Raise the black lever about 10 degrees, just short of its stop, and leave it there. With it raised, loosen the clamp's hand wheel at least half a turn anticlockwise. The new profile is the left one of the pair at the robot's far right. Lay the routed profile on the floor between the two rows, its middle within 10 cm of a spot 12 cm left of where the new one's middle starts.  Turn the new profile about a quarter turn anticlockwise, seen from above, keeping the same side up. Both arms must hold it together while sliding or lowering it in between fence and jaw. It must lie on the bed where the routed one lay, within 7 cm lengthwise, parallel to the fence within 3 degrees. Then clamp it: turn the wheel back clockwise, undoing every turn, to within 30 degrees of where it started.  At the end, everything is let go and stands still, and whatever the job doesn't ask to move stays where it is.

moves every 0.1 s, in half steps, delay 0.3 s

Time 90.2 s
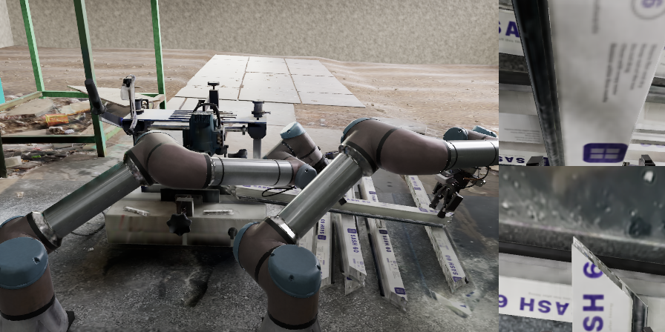C523 R666676574466594500499500400066 L584665575562578499501500600070

R501514498 L499510502
R500512500 L499510502
R500512500 L497512501
R500512500 L497512501
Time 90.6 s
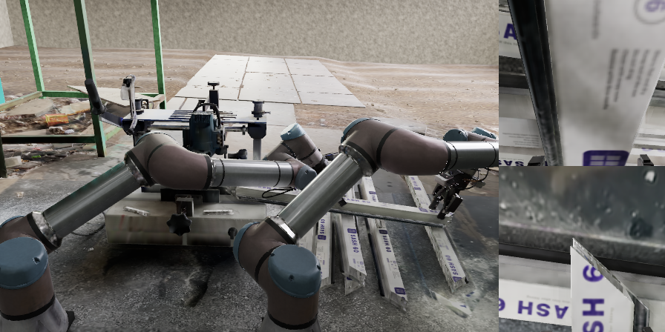C523 R666677574466594500499500400066 L584666575562578499501500600070

R500514500 L497512501
R498514499 L499510502
R498514499 L499510502
R500512500 L499510502
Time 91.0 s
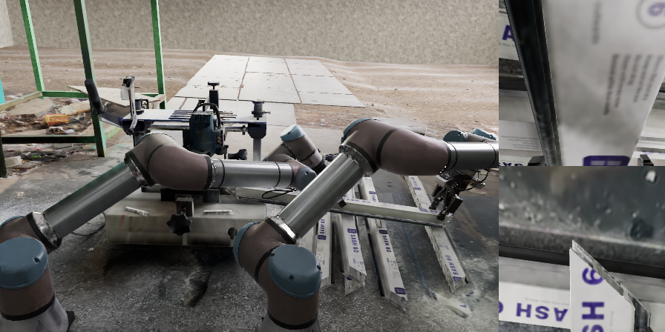C523 R666678574466594500499500400066 L584667575562578499501500600070

R500508500 L499508502
R500506500 L499504502
R500506500500502500460 L499504502500502500460
R500506500500502500460 L499502502500502500460
